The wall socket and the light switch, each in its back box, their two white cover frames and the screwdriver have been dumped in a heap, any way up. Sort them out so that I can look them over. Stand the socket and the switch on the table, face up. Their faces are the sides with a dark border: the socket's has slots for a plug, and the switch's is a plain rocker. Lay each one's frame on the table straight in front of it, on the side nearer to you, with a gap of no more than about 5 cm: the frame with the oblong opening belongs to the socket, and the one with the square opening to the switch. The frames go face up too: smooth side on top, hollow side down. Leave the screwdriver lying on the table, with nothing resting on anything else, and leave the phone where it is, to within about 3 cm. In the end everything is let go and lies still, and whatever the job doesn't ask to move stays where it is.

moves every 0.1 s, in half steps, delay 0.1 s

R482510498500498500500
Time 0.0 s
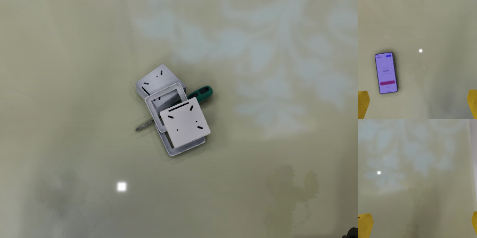C564 R588609331500588548600497504095 L410609325498589546600500505094

R464520496500496500500
R442534492500492500500
R431534489502492500500
R431534491504494498500
R430534495506498499500
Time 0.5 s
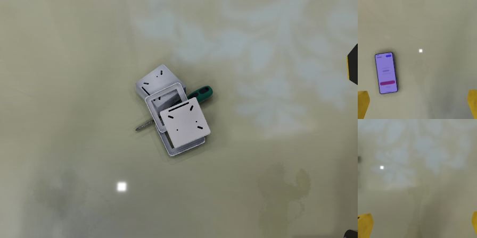C564 R578615329496589545599498512095 L410609325498589546600500505094

R432536497506500501500
R434534497506500501500
R436532500508502501500
R434532499508500501500
R434534499508500501500
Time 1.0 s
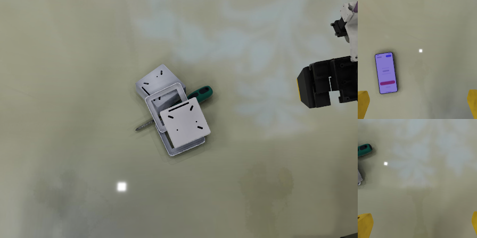C564 R562624327493589545598497521095 L410609325498589546600500505094

R434534501508500501500
R432534501508500501500
R431534503506502501500
R431538503506502501500
R429544505504500500500
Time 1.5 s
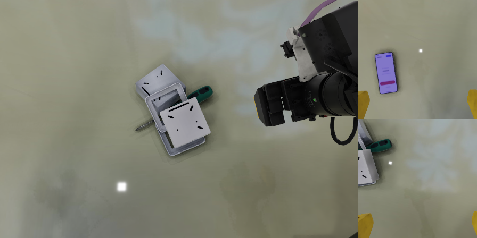C564 R546632325490588546596497528095 L410609325498589546600500505094

R431544503504500500500
R429542503504500500500
R427542503506498501500
R427542503506498499500
R427542503504498498500
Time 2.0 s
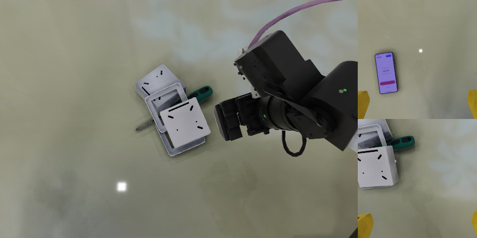C564 R531641323487588545594496534095 L410609325498589546600500505094

R425542502504498500500
R427542503506498501500
R431540503506498501500
R441536506506498501500
R451532507
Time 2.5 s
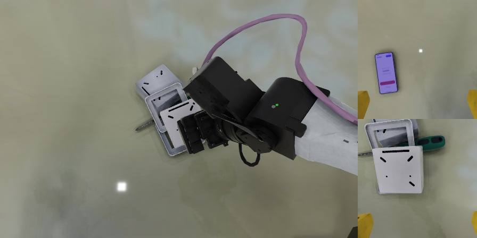C564 R516651322485589544592496540095 L410609325498589546600500505094

R459524508506500501500
R465516507
R475514510
R485512513
R488512515
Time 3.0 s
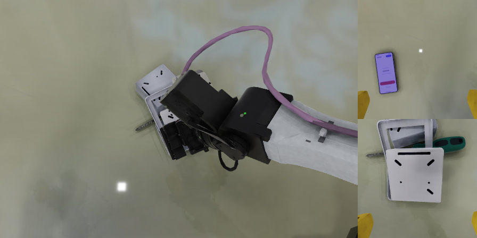C564 R509656322484588544591496542095 L410609325498589546600500505094

R492514515
R495518514
R497520514
R499516510
R501514506
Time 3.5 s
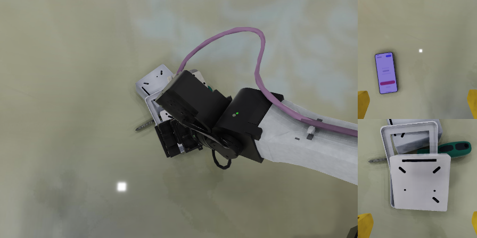C564 R507658324482587545591497542095 L410609325498589546600500505094

R506512505
R506510505
R508512503
R508512503
R508510503
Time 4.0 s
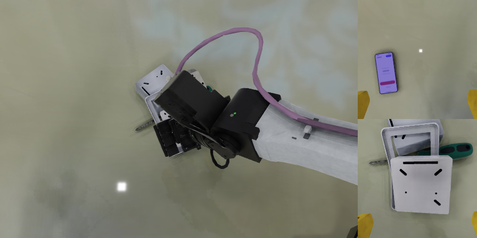C564 R506658324482587546591497542095 L410609325498589546600500505094

R506506501
hold
hold
hold
hold
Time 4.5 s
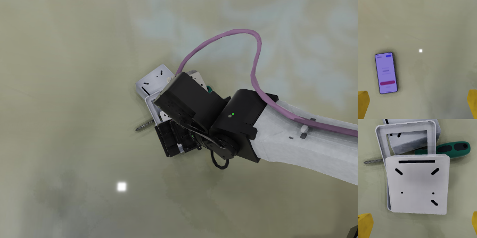C564 R507659325484587546591495541095 L410609325498589546600500505094

R496504500
R494508501500498498500
R489518507503500494500
R487524513505502492500
R482524516507504491500
R478518518509504493500
R476506520508504497500
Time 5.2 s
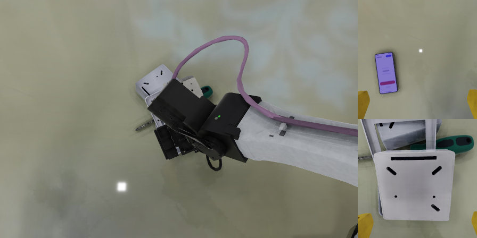C564 R507666325491588546591488539095 L410609325498589546600500505094

R474496521510502501500
R478490520508502503500
R482490516508502505500
R484490515506500505500
R487490513504500504500
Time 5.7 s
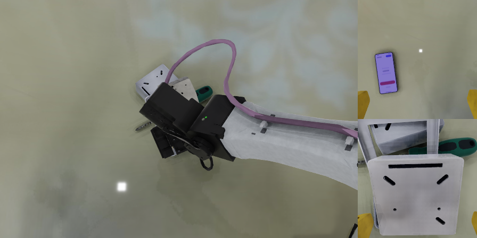C564 R506669328495587549592485537095 L410609325498589546600500505094

R487494513
R487496511
R486500515
R486502517
R486504519
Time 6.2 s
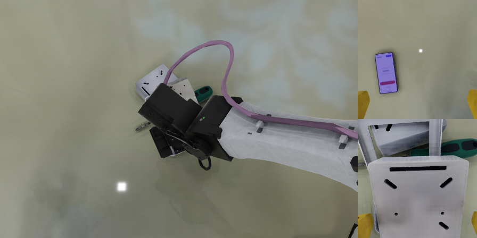C564 R505670328495587549592485537095 L410609325498589546600500505094

R488504519
R488506517
R488506517
R490506517
R493502513
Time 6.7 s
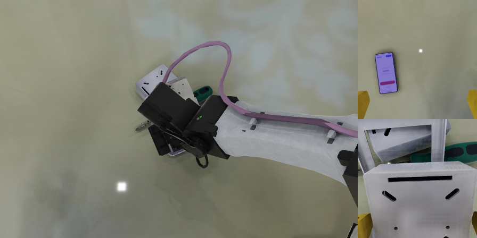C564 R504673330494587549592485536095 L410609325498589546600500505094

R491498509
R491496505
R493496505
R493496505
R494496503
